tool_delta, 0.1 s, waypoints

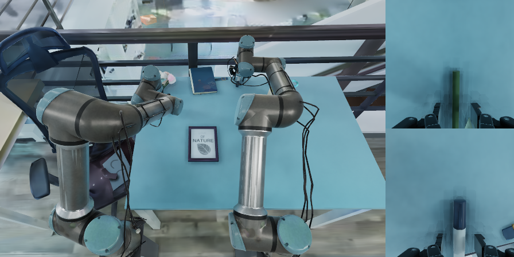R 284 993 1000, 6 98 19, -96 0 29, 47. L -192 988 787, -3 98 20, -99 0 -14, 46. Camera 1012, 0 84 54, 100 0 0

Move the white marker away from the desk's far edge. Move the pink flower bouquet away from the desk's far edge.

R500501506500500500460 L500501507500500500460
